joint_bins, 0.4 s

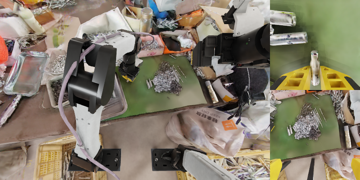R joints -14 76 97 -83 -5 -11, 271 -221 305, 48 -3 -88, -2 -100 2, 94. L joints -19 129 100 -67 0 11, 385 37 18, -8 3 -100, -51 -86 1, 11. Camera 56 7 550, 44 0 -90, 0 -100 0

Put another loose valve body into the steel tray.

128 128 128 128 128 128 255 136 75 66 138 130 76 20
